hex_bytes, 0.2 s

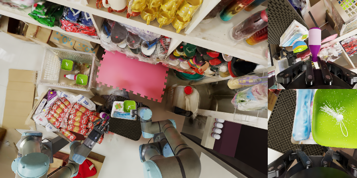R 87 1258 -100, -9 100 0, -1 0 100, 75. L -150 1072 -137, 53 31 79, -68 -40 61, 24. Camera 1629, 4 100 7, 100 -4 0

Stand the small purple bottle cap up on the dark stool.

80080080080080080024B7FC53475E8056AA5B0FF2
